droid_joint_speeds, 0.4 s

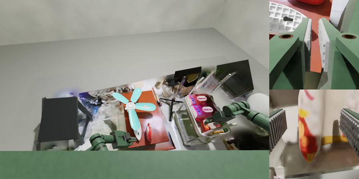R joints 128 -49 27 58 60 -56 -160, 472 -609 99, 9 -1 -100, -8 -100 0, 60. L joints -75 -96 144 -90 3 52 21, 342 2 127, 20 -55 -81, -94 -33 -1, 8. Torso joints 14. Base. Camera 114 2 1004, 62 -1 -79, 0 -100 0

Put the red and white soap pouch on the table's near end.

[0.01, -0.25, -0.09, -0.49, 0.10, 0.21, -0.20, 0.30, 0.00, 0.00, 0.00, 0.00, 0.00, 0.00, 0.00, 0.92, 0.000, 0.000, 0.000, 0.000]
